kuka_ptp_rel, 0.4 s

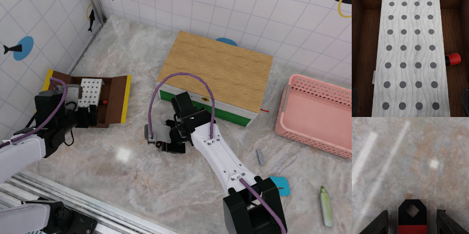R joints 44 143 116 -49 -32 -66, 322 121 15, -23 52 -82, 92 39 0, 42. L joints 17 83 30 5 -1 -1, 330 411 59, 64 22 -74, 32 -95 0, 92. Camera 144 0 753, 36 14 -92, 35 -94 0

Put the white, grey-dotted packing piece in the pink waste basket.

R: PTP_REL {A1 -0.15, A2 -1.99, A3 -0.50, A4 0.43, A5 -0.30, A6 -0.10}
R: GRIP(42.1)
L: PTP_REL {A1 0.03, A2 0.09, A3 -0.08, A4 0.05, A5 0.00, A6 0.05}
L: GRIP(92.8)
